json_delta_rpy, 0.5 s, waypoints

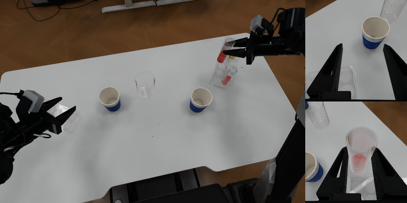R 462 -322 211, 49 76 -43, 84 -54 0, 28. L 368 228 191, 66 -62 -43, -69 -73 0, 52. Camera 91 16 702, 42 -9 -90, -20 -98 0

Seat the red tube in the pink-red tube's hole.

{"right": {"position": {"x": -65.2, "y": 197.1, "z": -0.1}, "rotation": {"roll": 0.3, "pitch": 0.0, "yaw": 24.0}, "grip": 0.00}, "left": {"position": {"x": 4.2, "y": -124.8, "z": 43.2}, "rotation": {"roll": 0.0, "pitch": 0.2, "yaw": -32.8}, "grip": 0.56}}
